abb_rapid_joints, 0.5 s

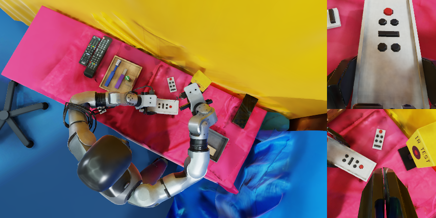R joints -100 -43 52 26 36 61 61, 380 -48 217, 24 52 -82, 89 -45 -3, 0. L joints -48 57 -50 -11 -54 39 -9, 292 59 39, 38 -58 -72, -82 -57 2, 66. Camera 184 -74 1131, 11 8 -99, 62 -78 0
T_ROB_R: MoveAbsJ [-100.2,-43.4,52.4,26.2,36.4,60.7,60.8], vmax, fine, tool0;
T_ROB_R: g_MoveTo 0.0;
T_ROB_L: MoveAbsJ [-47.7,56.6,-49.6,-10.8,-54.0,39.1,-9.3], vmax, fine, tool0;
T_ROB_L: g_MoveTo 66.0;

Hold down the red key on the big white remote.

T_ROB_L: MoveAbsJ [-47.5,56.7,-49.4,-10.8,-53.6,39.6,-9.7], vmax, fine, tool0;
T_ROB_L: g_MoveTo 81.8;
